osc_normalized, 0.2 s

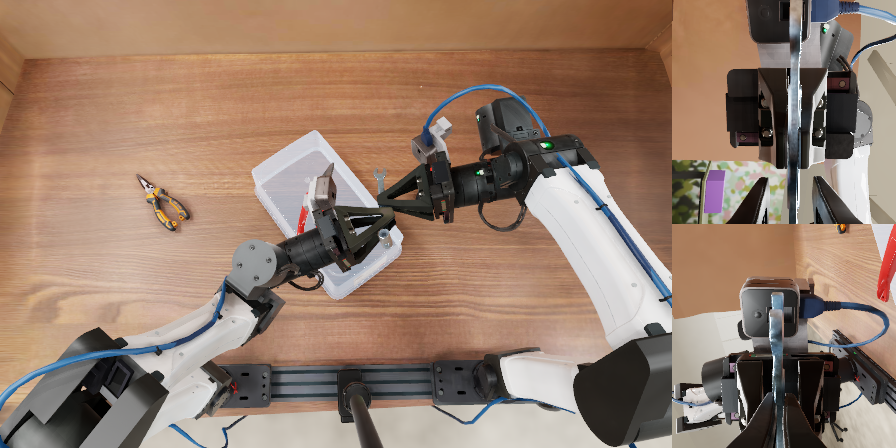R 261 -47 272, -8 96 -25, -10 -26 -96, 5. L 232 -44 274, 34 -92 19, 11 24 97, 23. Camera 62 30 788, 31 -1 -95, -2 -100 0

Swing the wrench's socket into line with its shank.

[0.000, 0.000, 0.000, 0.000, 0.000, 0.000, 1.00, -0.063, -0.009, 0.002, 0.002, 0.000, -0.008, 0.52]
